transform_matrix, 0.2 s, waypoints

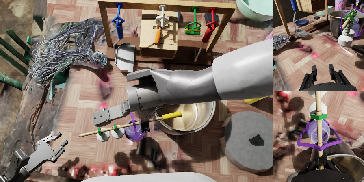R 303 -4 212, 1 0 -100, 98 19 1, 9. L 267 277 133, 67 -72 -19, -73 -68 0, 30. Camera 127 20 967, 35 -1 -94, -2 -100 0
right matrix: -0.187 0.982 0.008 0.303 0.982 0.187 0.000 -0.004 -0.002 0.008 -1.000 0.212; gripper: 0.009
left matrix: 0.132 -0.730 0.671 0.267 -0.139 -0.684 -0.716 0.277 0.981 0.002 -0.192 0.133; gripper: 0.030

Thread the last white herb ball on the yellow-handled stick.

right matrix: -0.187 0.982 0.035 0.311 0.982 0.186 0.013 -0.015 0.006 0.037 -0.999 0.252; gripper: 0.000
left matrix: 0.147 -0.704 0.695 0.264 -0.147 -0.710 -0.689 0.284 0.978 0.000 -0.208 0.132
